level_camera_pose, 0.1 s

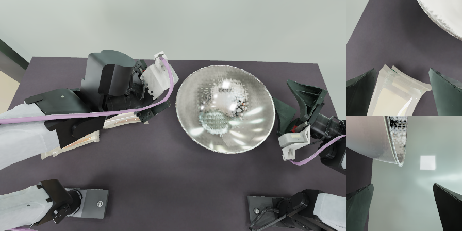R 306 431 246, -77 6 64, -4 -100 4, 86. L -77 425 248, 50 63 60, 51 34 -79, 77. Camera 561, -2 92 39, 100 2 0
R577608312423506564496400504086 L481606312550563560551534421077

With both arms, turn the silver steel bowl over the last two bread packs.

R576608312423506564496400505087 L486608306570552549521551416087
